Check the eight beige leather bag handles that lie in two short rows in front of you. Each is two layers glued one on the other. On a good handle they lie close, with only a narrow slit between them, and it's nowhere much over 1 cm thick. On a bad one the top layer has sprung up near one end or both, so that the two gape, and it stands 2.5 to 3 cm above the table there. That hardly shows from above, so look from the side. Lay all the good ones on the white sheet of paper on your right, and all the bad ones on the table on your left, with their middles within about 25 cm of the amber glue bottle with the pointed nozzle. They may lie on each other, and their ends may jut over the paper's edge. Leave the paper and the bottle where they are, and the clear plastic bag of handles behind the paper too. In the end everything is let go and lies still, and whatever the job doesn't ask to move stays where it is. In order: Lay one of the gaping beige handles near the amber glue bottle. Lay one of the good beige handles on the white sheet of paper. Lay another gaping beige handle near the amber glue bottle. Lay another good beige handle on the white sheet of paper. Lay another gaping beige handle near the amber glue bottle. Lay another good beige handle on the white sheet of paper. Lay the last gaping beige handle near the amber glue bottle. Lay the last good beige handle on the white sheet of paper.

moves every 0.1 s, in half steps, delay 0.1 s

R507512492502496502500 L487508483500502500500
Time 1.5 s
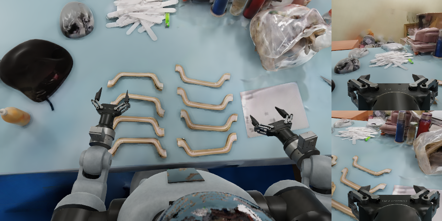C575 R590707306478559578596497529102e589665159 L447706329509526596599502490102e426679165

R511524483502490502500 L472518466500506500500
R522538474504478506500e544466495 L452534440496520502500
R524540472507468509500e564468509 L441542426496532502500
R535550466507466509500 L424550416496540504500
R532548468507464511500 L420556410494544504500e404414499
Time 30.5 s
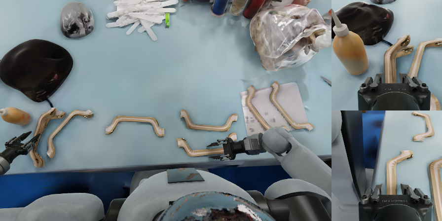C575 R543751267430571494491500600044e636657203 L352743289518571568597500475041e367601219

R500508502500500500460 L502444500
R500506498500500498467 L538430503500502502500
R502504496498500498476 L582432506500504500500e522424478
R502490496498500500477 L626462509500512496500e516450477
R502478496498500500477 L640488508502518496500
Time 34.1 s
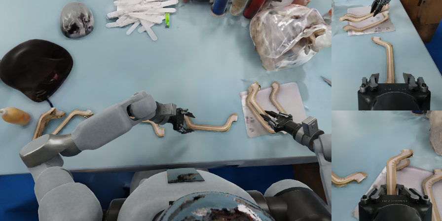C575 R605738310462571559584500555024e625658181 L530738296570571494492500400060e399677256

hold
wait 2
R500520500 L532508496500500500495
R500540500 L565516495500500500495
R502546498 L585532486500500498485
R502538498 L581550492500498500488
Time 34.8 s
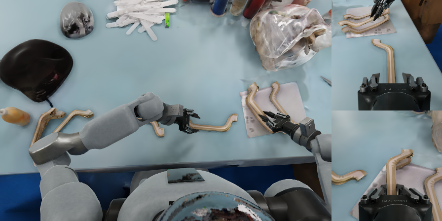C575 R605743310461571559583499555024e625659182 L538740296570571495492501400055e405680258

R502524498500502500519 L553558488498498500492
R502512500500502500519 L527554492
R502504500500502500516 L504542498
R500502500500502500505 L504526496
L502512496498500500460e501496508
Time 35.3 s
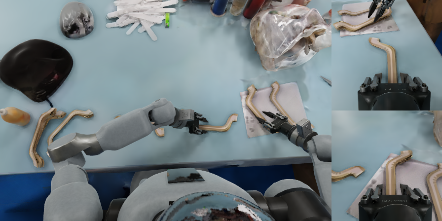C575 R605747310462571559584500555041e624661183 L547751295570571496493501400046e414686259

L500510496498500500460e499494510
L496510500500500502466
L494510502500500502477
R500482500 L494482502500500502477
R500464500 L494456502500498502477
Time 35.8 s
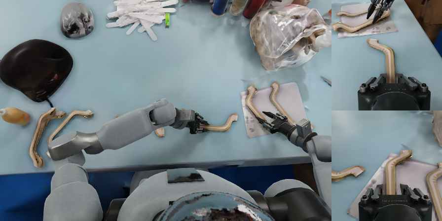C575 R605746310462571559584500554041e624661182 L548751294571570495493500400024e413684260

R484446501 L488412501
R466440500 L486380499
R434452499502494500500 L446394502502492496490
R412468498502490500500 L414418498502484496490
R400486495500484502500 L388458492500476498490
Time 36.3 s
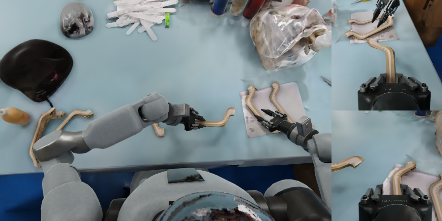C575 R596736310462571559583499556041e624658180 L537733296570572499499500400024e403678258

R398496495500480502500 L384474494500472498490e394434418
R400500499500476500500 L380488489500468498490e401424406
R398500499500474500500 L380488495502468498490
R400500499502474500507 L384490490500468498490
R400500497502474500507 L380490495500466498490
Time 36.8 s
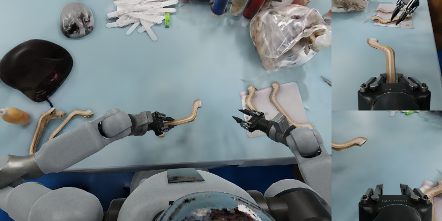C575 R571735309451571550571500570042e627660186 L505729297567572520527501404024e378658237

R400500497500474500508e528508558 L382492493500468498490
R400498497500474500505e525512566 L380494495500468500490
R400500497500474502506 L380494495498466498490
R400500497500476502500 L378496497500466498490
R402500497500476500506 L376498497500468500490
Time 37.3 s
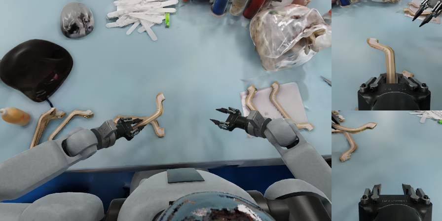C575 R547736307441571538554500584052e631665201 L472728297558571540556501417024e366627221

R400500497502474500500 L378502493498468500490
R398498497502474502505 L374504495498466500490
R400500497500474502500 L374504495498464500490
R402500499500476502500e472546578 L372504495498466500490
R402500499500476500500 L372502495498466500490
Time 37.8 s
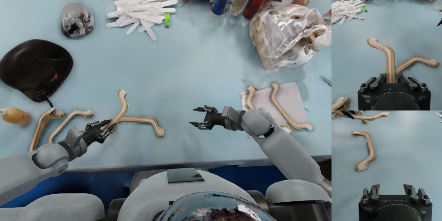C575 R522737306434571524534500594059e626676217 L440728298544570556579500438024e367600220

R402502497500474500500 L370504496498466502490e515446513
R400500499500474502500 L372502499500466502490e513458515
R402502499500476500500 L372502501500468500490
R402502499500478500500 L372504499498468500490
R406502497500482502500 L372504499500476500490
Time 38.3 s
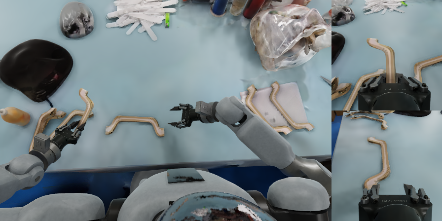C575 R497737305430571509513500599059e615686236 L407728298524571566594500465024e370588222

R414504498500488500500 L378502501502484500490
R430504497498492500500 L398514501500492502490
R442500498 L426522503
R472502502e472514504 L464516503
R490502499e486508495 L488506501
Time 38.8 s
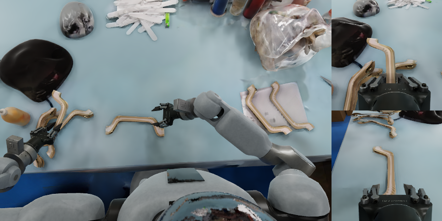C575 R479737304430571503505500600059e603692247 L382731297517571568597501474024e370588222

L504500502
L508500501
L508500501
L508500501
L506500500
L504500500
hold
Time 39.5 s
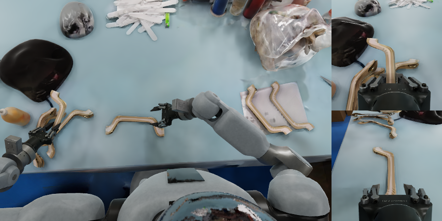C575 R479738304430571503505500600059e601693247 L381731298517571568597501475024e370589222

hold
R478504502 L502516500
R456508503 L500532500
R432514503502500500489 L496544500
R423522504502500500489 L492546503
R432536503500500500488 L494538502
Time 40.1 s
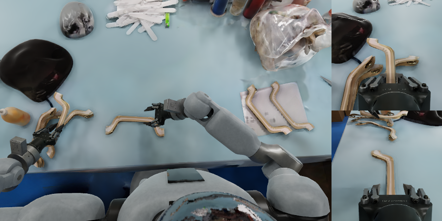C575 R470740305430571504505500600054e595696248 L383738297518571568597500475024e368595222

R448548504498500500493 L492528501
R472548502e463514491 L492516501500500502519
R486540501e475510488 L494508502500500502519
R494528500 L494502504500500502517
R498520502 L496500502500500500506
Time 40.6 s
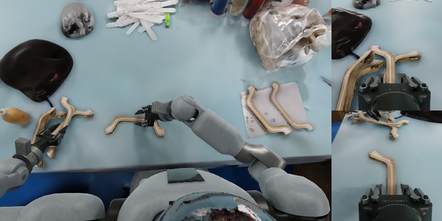C575 R460750305429571503505500600044e585699249 L382743298518571568597500475038e367600222

R498512500502500500460 L498492502
R500508500502500500460 L496484502
R502508496500500498467 L496472500
R502506496498500498477 L498468500
R502478496498500498477 L500462496
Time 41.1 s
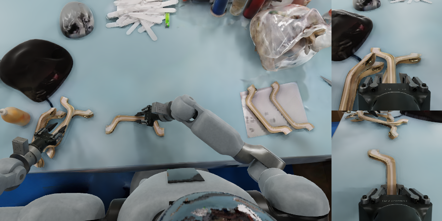C575 R460751306429570504505499600023e584700248 L381739298518571568597500475041e368596221

R502450496498500498478 L500456494e511460487
R526418506 L497452486e515454485
R553404510504502502490 L493452479
R595432521504508500490 L492454469500500502521
R608458510498514504490 L491458463500500502521
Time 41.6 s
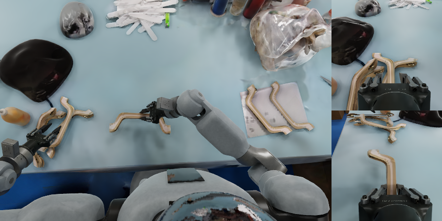C575 R468737306430572504506500600023e586700243 L381728294518571568597500475044e371586220

R633488520500518500490e562490426 L491466459500500500535
R633496516502520500490e549490411 L489470459500500500524e516470475
R631500514500522500490 L489476461500500500530e512476469
R633498514500522500490 L491478465500498500520
R633498516500522498490 L492484471500500500517
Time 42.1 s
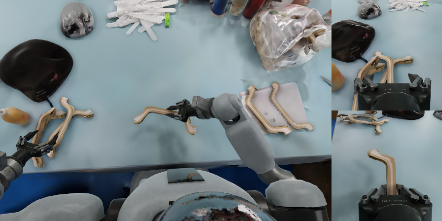C575 R503734311431571516523501597023e598697223 L378720284518571568597500475093e375577216

R635500516500524498490e528478426 L492486475500500500509
R633498518502524498490e517478427 L493492487500500502505e505496464
R633500516500524500490 L494496496e503502456
R633500514500522500490 L500496504
R635502514500522498490
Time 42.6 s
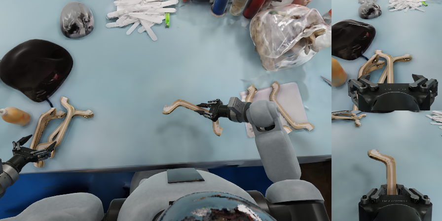C575 R532734314435570529541500591023e605691208 L378718281518571568597501475101e376575211

R635504514500524498490
R635502516500524498490 Le502506472
R635504514498524498490 Le502508466
R635502516498522500490
R635502516500522500490
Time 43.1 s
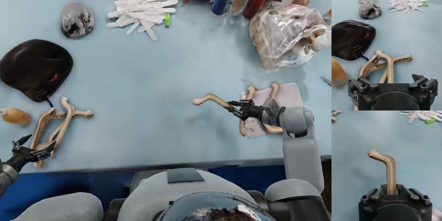C575 R569734319443571542559500581023e610685198 L377718281517571568597501475101e377576207

R639502516500524498490
R635502514498524498490e527476492 Le502508472
R635502514500524500490e530474498 Le502510468
R639504514500524498490
R637504512498524498490
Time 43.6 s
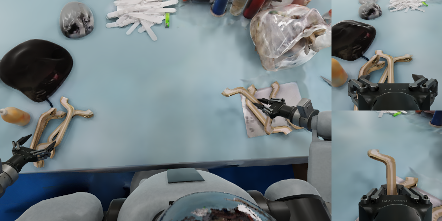C575 R602734322453571553574500567023e615681198 L377718281517571568597501475101e377577204

R635500516500520500490
R635498518500520500490
R635502518500516500490e542474531 Le502508476
R629502517500510500490e549466538 Le502508476
R604520510498506498490
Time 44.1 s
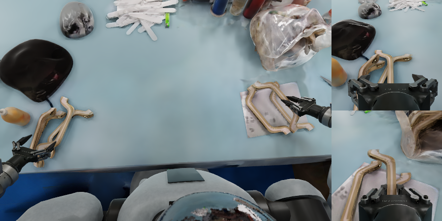C575 R632734326460571559583500556023e621677202 L377718281517571568597501475101e377578202

R570532507
R530526502
R512508503
hold
hold
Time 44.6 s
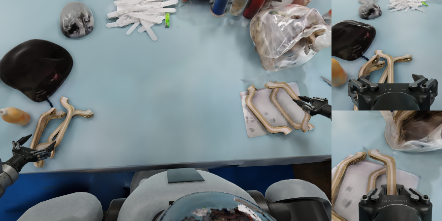C575 R644738327462571559584500555023e626675208 L377718281517571568597501475101e377578201

hold
hold
hold
R500518500
R500538500
R500546498
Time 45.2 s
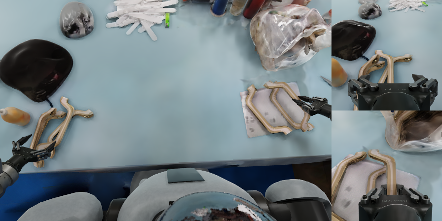C575 R644740327462571559583499555023e626675209 L377718281517571568597501475101e377578201

R498542498
R500526500500502500520
R500512500500502500520
R500504500500502500517e506494498
R500504500500500500505e506492498
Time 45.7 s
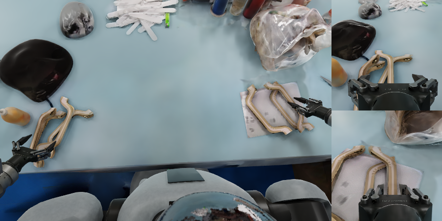C575 R644746327462571559584499554039e625676210 L377718281517571568597501475101e377578201

R500484496
R502462498
R511434487
R520418473
R533422454500500500540
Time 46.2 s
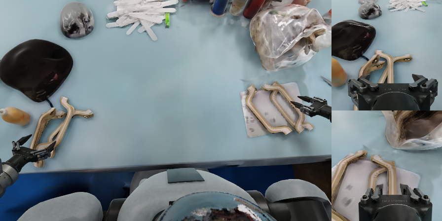C575 R645738325461571559584500555041e627673206 L377718281517571568597501475101e377578201

R542432441500500500540e520450449
R540452441500502498540e518450451
R536466446498500498531
R518484469500500500520
R511494491500502498510
